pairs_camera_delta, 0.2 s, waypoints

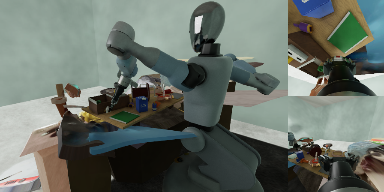R 427 -255 1428, -90 16 40, 35 -27 89, 104. L -224 88 1056, -47 85 24, 9 32 -94, 44. Camera 1052, -1 -96 -29

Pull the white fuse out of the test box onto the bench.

L: position x=-2 y=+9 z=+4 rotation rx=-1.2 ry=+0.7 rz=+1.1 grip=-44
